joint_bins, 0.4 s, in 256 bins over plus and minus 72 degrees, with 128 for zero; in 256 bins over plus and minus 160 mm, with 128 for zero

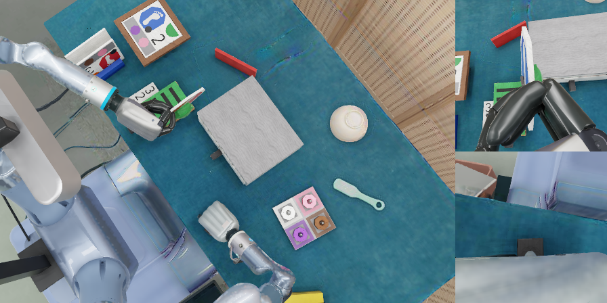R joints 60 -90 -17 -48 -144 69 22, 257 -147 22, -40 -9 -91, -21 98 0, 27, tips -21 90 118, -41 111 144, -39 76 93, -50 75 74, -64 75 60. L joints -5 -65 -68 -123 31 -24 156, 343 132 285, 63 5 -78, -6 -99 -11, 6, tips 8 98 112, 33 102 143, 30 71 85, 43 79 70, 57 75 56. Camera 304 -154 1217, 10 14 -99, 82 -58 0

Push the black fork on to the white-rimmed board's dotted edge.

128 128 128 128 128 128 128 22 128 128 128 128 128 128 128 128 128 128 128 128 128 128 128 128 128 128 128 128 128 128 0 128 128 128 128 128 128 128 128 128 128 128 128 128 128 128
